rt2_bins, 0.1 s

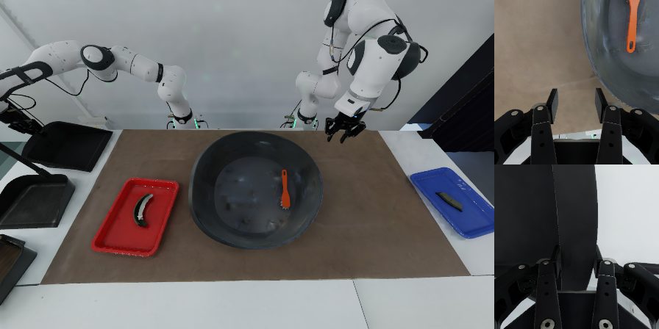R 271 -1074 96, -3 21 -98, -3 -98 -21, 40. L 480 345 281, 0 1 -100, -18 -98 -1, 48. Camera 977 -40 803, -58 4 -81, 3 100 3

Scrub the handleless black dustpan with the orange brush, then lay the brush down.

0 128 128 128 128 129 128 255 128 128 128 128 128 128 116
